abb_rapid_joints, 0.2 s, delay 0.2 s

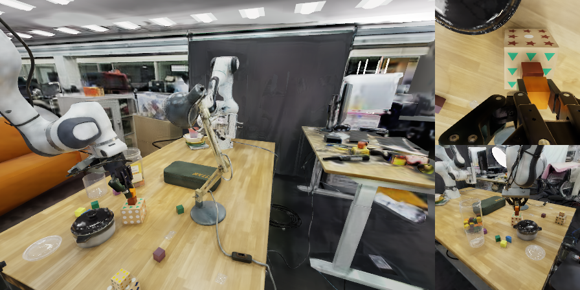R joints 51 29 -36 -133 5 162 67, 538 84 120, 15 -22 -97, 81 59 -1, 26. Camera 200 -494 515, 82 47 -32, 50 -86 2
MoveAbsJ [51.2,29.1,-35.9,-133.0,5.1,161.7,66.8], vmax, fine, tool0;
g_MoveTo 26.4;

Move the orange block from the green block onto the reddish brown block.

MoveAbsJ [50.9,29.7,-35.4,-133.0,5.2,162.5,67.0], vmax, fine, tool0;
g_MoveTo 0.4;
